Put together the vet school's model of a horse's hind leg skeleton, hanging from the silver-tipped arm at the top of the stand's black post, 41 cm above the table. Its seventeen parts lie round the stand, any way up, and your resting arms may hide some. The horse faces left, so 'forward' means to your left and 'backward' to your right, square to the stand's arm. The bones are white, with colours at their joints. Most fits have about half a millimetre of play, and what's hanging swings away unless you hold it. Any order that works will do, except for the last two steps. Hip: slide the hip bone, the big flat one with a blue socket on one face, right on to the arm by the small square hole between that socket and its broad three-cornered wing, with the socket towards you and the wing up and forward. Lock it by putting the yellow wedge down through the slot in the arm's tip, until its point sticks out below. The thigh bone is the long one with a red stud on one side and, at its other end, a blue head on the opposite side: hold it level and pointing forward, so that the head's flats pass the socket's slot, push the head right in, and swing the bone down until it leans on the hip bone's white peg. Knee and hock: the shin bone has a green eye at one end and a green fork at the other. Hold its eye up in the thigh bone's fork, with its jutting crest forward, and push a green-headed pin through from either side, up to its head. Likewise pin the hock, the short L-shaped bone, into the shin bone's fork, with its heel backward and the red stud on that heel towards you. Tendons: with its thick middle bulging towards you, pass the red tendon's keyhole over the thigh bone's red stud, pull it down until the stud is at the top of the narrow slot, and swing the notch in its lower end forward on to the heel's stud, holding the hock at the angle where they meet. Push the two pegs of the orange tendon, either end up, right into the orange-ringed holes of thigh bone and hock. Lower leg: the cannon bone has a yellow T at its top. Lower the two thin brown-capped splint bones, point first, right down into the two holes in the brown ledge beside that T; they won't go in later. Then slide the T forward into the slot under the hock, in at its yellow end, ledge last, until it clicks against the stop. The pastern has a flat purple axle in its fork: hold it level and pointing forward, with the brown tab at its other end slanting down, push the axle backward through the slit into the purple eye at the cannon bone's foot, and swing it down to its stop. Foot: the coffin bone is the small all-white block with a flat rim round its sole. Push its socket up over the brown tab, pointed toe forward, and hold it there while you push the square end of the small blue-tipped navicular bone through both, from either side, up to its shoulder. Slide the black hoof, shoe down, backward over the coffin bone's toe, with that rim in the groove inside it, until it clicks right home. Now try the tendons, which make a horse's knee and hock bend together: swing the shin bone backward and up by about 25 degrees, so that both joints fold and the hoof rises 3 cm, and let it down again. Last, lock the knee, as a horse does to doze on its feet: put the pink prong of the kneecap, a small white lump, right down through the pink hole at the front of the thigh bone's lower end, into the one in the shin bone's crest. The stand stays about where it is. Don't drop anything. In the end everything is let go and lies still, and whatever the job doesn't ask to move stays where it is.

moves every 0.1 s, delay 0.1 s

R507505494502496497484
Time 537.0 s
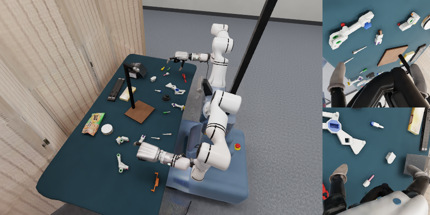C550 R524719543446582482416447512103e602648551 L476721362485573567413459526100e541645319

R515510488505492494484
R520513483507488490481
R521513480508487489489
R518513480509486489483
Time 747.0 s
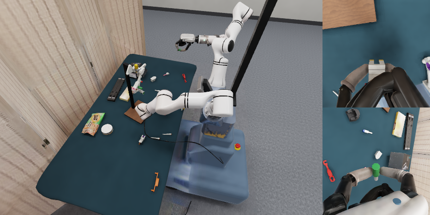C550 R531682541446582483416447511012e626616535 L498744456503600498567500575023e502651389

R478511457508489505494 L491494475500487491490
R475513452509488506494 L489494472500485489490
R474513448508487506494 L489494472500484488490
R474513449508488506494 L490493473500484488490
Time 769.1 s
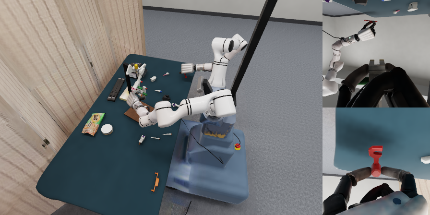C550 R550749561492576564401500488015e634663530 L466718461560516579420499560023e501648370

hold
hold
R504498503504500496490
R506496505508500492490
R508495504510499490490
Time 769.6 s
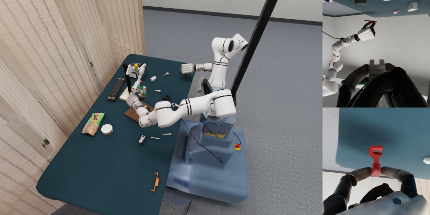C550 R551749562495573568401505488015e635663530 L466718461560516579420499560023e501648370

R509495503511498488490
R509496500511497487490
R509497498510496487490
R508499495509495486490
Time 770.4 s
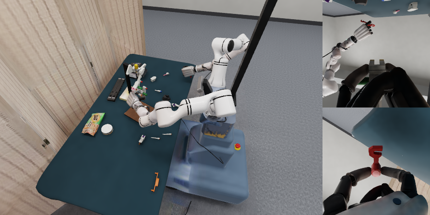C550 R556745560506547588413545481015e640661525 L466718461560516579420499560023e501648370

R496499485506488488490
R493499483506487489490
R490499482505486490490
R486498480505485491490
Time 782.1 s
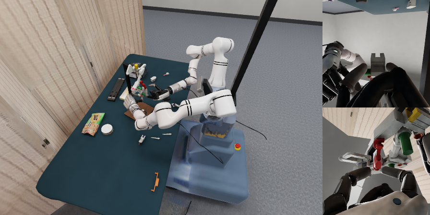C550 R477697458421444525447541426020e560680528 L462716456560513579421498561031e501649369

R506505498 L495499493
R506505498 L496500494
R506505497 L496500494
R506504498 L497500494
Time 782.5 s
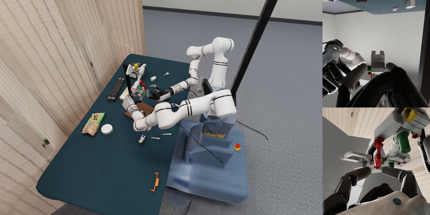C550 R479698457421444526447541426020e561682528 L460716454560513579421498561031e502649368

R504503499 L498500496
R502501499
hold
hold
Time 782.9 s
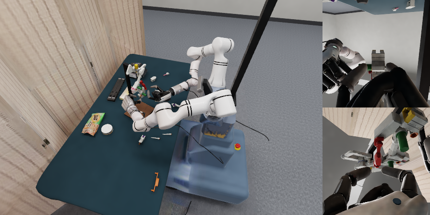C550 R480699457421444525447541426020e562682528 L460716452560513579421498561031e502649368

R505503506494501499500
R509506512489501497500
R512508517486501497500
R513507520483502496500
R513506522482502496500
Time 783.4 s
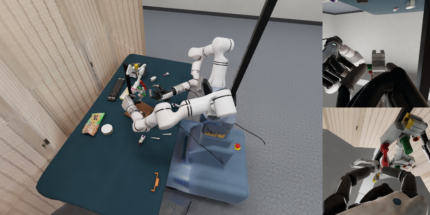C550 R483701462419453536447530421020e565684528 L460716452560513579421498561031e502649368

R512505522482502496500
R511505523483502496500
R510504524483502496500
R510503524482502496500
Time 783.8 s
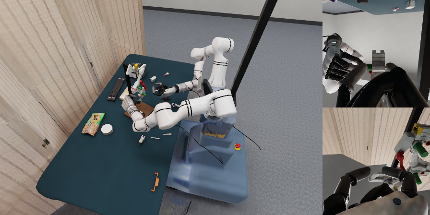C550 R487704470418468547447514416020e569685530 L460716452560513579421498561031e502649368

R510503524482503496500
R510502524482503496500
R509502524483502496500
R509501525483502496500
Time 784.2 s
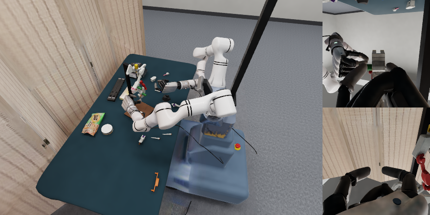C550 R491705481418490557444492418020e574684533 L460716452560513579421498561031e502649368

R509501525482502496500
R510500525482502496500
R510500524483502496500
R510499524482502495500
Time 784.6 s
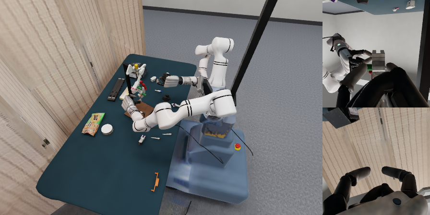C550 R495706491419511558441474423020e579681536 L460716452560513579421498561031e502649368

R510499525482502495500
R511500526483503495500
R512500526483503495500
R512499525482502495500
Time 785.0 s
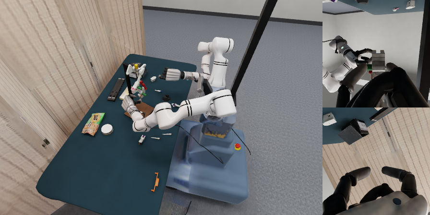C550 R499706500422532554437459434020e583677541 L460716452560513579421498561031e502649368

R512499526483503496500
R513499525483503495500
R514499525482502495500
R515499526482502495500
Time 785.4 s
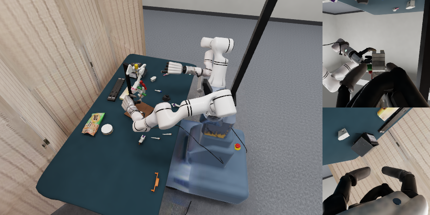C550 R504705509426551545432447448020e588670545 L460716452560513579421498561031e502649368

R516499526483503495500
R516499525483503495500
R517499524483503495500
R518499525483502495500
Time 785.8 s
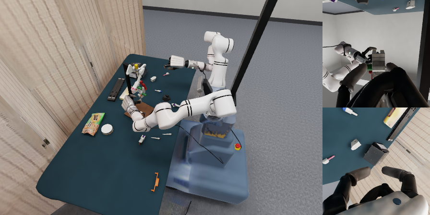C550 R510705518431566530427440466020e593660549 L460716452560513579421498561031e502649368

R519499525483502495500
R519500525484503495500
R520500524484503495500
R521500524483502494500
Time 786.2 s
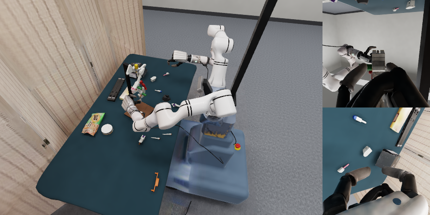C550 R517704527437576512423439484020e597649551 L460716452560513579421498561031e502649368

R522500524484502494500
R523500524484503495500
R523501524484503495500
R519501520488502496500
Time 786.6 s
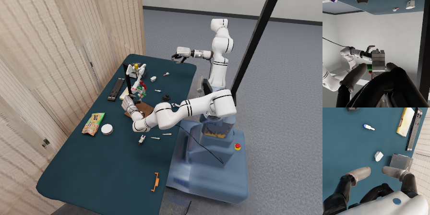C550 R526704536442581492418442503020e600639551 L460716452560513579421498561031e502649368

R515501515491501496500
R510501509494501497500
R507502507497501498500
R504502503
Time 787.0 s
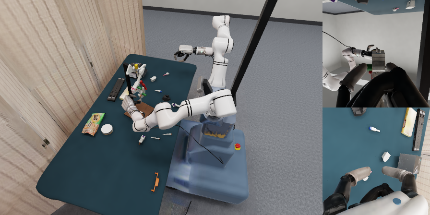C550 R531704541446582483416447511020e602634551 L460716452560513579421498561031e502649368

R502501502
hold
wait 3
L501501486497503504500
L502501471494506508500
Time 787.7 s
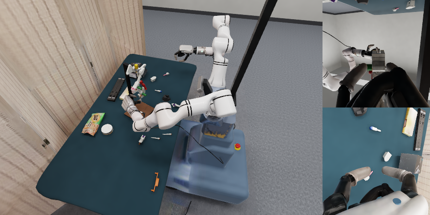C550 R531704541446582482416447512020e602634551 L460716452561514578421498562031e502648367

L504500460491509511500
L507499457490511512500
L512498461490512513500
L515498465491512513500
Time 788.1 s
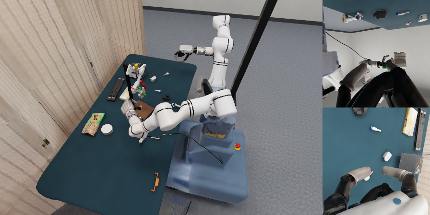C550 R531704541446582482416447512020e602634551 L462716437567533566431494572031e502642363

L521497473492512512500
L523497478492513512500
L526497486493514512500
L527499492493514512500
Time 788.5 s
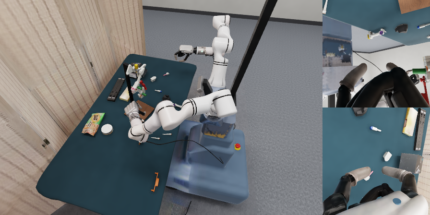C550 R531704541446582482416447512020e602634551 L471716426569554548447492584031e504634358

L532501500494514512505
L533502504495514512505
L535503511495514511500
L536504516495515511500
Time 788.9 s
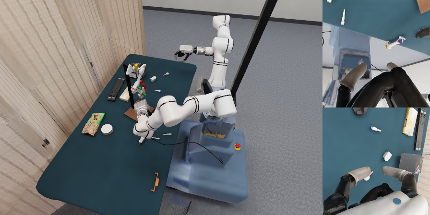C550 R531704541446582482416447512020e602634551 L483717425565570529467492594033e506627358

L539506522496515511500
L539509525497515511500
L541511530498515510500
L541512533498516510500
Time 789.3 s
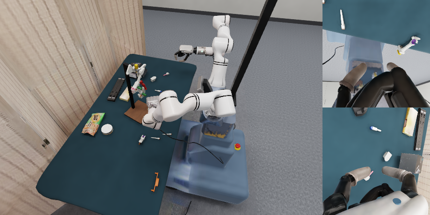C550 R531704541446582482416447512020e602634551 L498720434556582511490494599033e506624361

L544515536498516510500
L544517538499516510500
L546519539499516509500
L545520540500516509500
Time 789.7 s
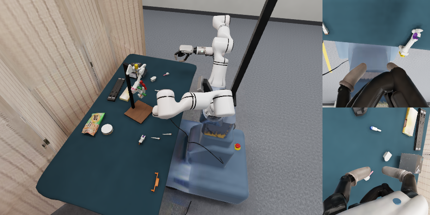C550 R531704541446582482416447512020e602634551 L511726446543590499511496599033e503628366

L546521540500516508500
L546523540500516508500
L540521535501514507500e500536529
L536519529501512505500e503531528
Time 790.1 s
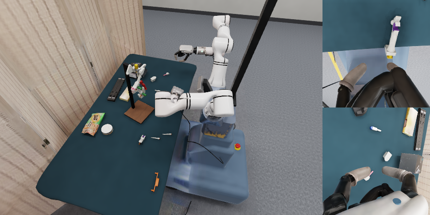C550 R531704541446582482416447512020e602634551 L529736463525596491537500593033e500642378

L521519516500507502500
L511519505
L502518499
L503516499
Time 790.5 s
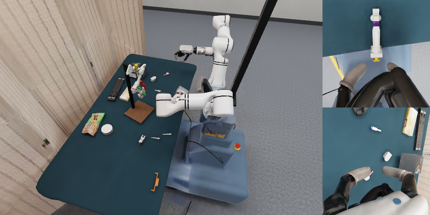C550 R531704541446582482416447512020e602634551 L536743469521597489544501590033e501651385

L502511500
L502508500
L502503500
L502501500
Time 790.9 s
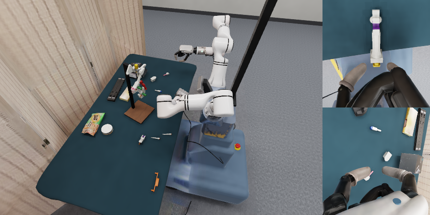C550 R531704541446582482416447512021e602634551 L536747469521597489544501590033e502654386

hold
hold
hold
hold
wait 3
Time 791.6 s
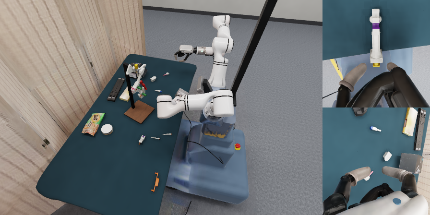C550 R531704541446582482416447512021e602634551 L537747469521597489544500590033e502655386

hold
L501507499
L502513499
L501517498
L501516499
L502516498
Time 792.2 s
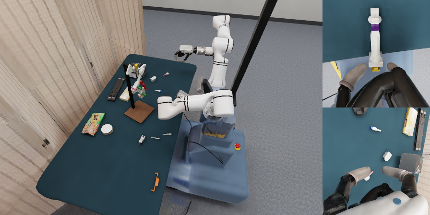C550 R531704541446582482416447512021e602634551 L538752469521597489544500590033e503658387

L503515498
L501509499500499500463
L500503500501499500463
L499501500500500500482
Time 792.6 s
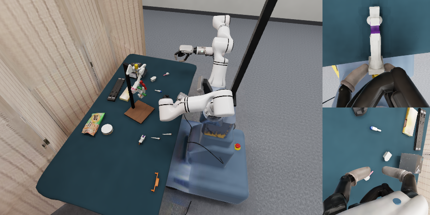C550 R531704541446582482416447512021e602634551 L539756468521597489544500590024e504662387

L499501500500500500482
L498501499500500501482
L498495499
L499489499
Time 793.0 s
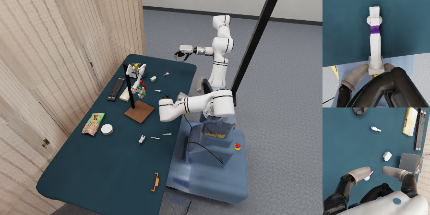C550 R531704541446582482416447512021e602634551 L538756468521597490544500590024e504661387

L499471501
L499458501
L499470501
L499490500
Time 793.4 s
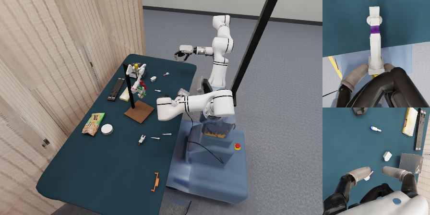C550 R531704541446582482416447512021e602634551 L538745468521597490544500590024e502655384

hold
hold
hold
L499487493502497496490
L499474487504494491490
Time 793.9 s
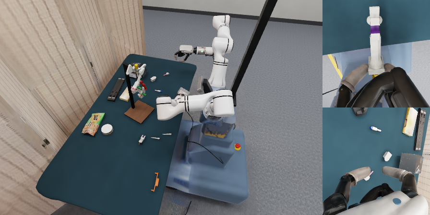C550 R531704541446582482416447512021e602634551 L538744468521597490544500590024e502654383

L494464481506491488490
L493460478507489487490
L492461476506489488490
L493463476506488487490
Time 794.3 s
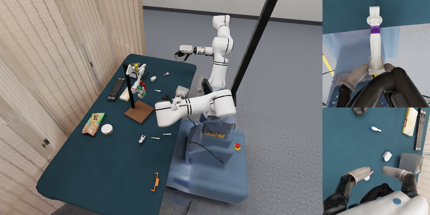C550 R531704541446582482416447512021e602634551 L538729460541591501529486595024e502646368

L491466476507488487490
L491468475507488486490
L490471476506489486490
L490473477506489486490
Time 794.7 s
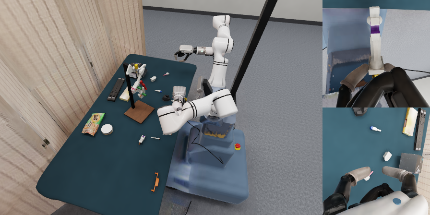C550 R531704541446582482416447512021e602634551 L535715450558580517509473596024e505638355

L488476477506489487490
L487477477507488487490
L485481477507488487490
L484484477506488486490
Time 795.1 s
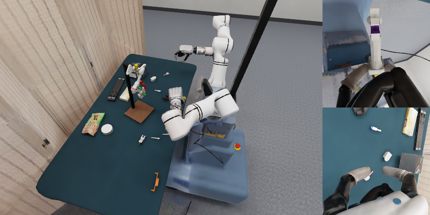C550 R531704541446582482416447512021e602634551 L531705441569564534487465593024e510634346

L482487478506488486490
L481488478506488486490
L479491478506488486490
L478493479506489487490
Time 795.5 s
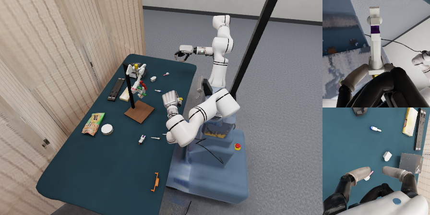C550 R531704541446582482416447512021e602634551 L524700433574545550464463586024e514634339

L476496480506489487490
L476498481506488486490
L473501481506488486490
L472502481506488486490
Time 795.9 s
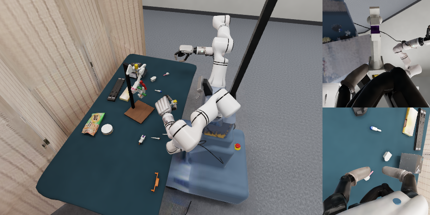C550 R531704541446582482416447512021e602634551 L515698425572524565444465575024e517637336

L470504482506488486490
L470505482506488486490
L468507482506488486490
L467508483506489486490
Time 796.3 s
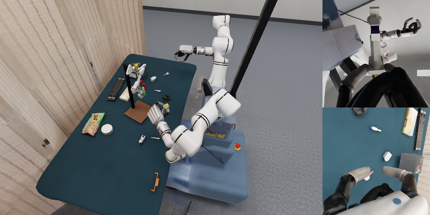C550 R531704541446582482416447512021e602634551 L503699418563503578426473561024e519642334

L465509483506489486490
L464510484506488487490
L463511484506488487490
L463511484506489486490
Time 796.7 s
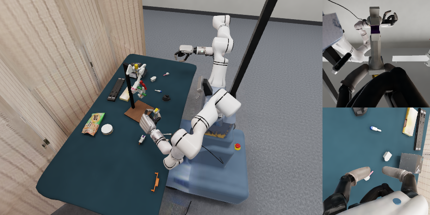C550 R531704541446582482416447512021e602634551 L488702411548484586412486546024e519648334

L462511485505489486490
L461511485505488486490
L468508488504491489490
L476506492503493492490
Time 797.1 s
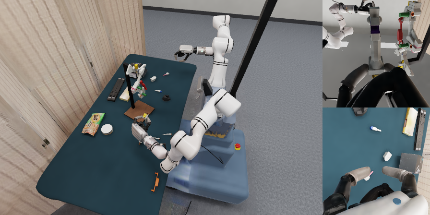C550 R531704541446582482416447512021e602634551 L473706405529468590405502531024e519652335

L485503496502496496490
L490502497501497497490
L495501499
L498500500
